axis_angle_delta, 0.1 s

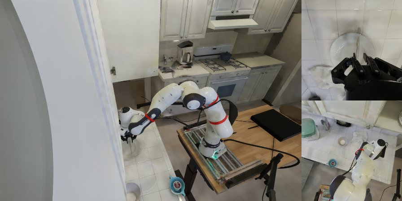R 585 -259 65, -1 1 -100, -99 12 1, 36. Camera 693 495 1043, -29 -74 -60, -93 36 0

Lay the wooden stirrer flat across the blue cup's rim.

position: 0.1 0.0 -2.0; rotation: -0.06 -0.05 -1.00 0.8; gripper: 3.6
